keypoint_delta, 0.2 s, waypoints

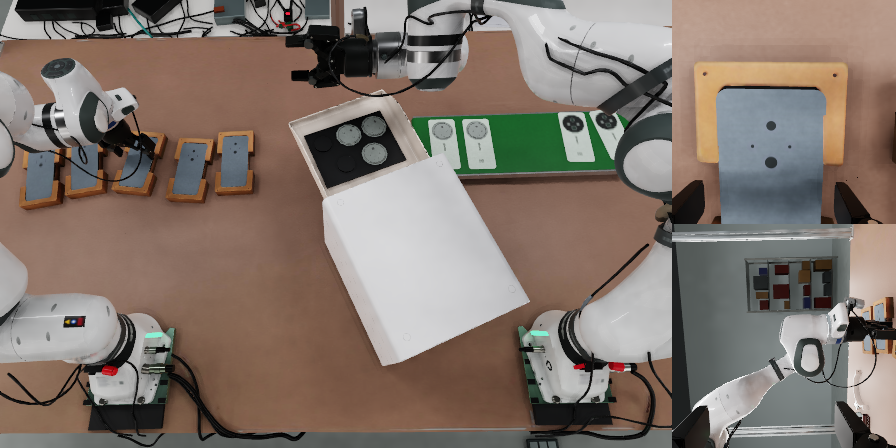R -110 647 599, -100 0 -2, 0 100 0, 89. L -593 1007 590, 0 100 -2, 99 0 -11, 89. Camera 1047, -2 94 35, 100 2 0

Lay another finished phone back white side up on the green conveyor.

R500500500500495500500504500 L499502493500501504500500505
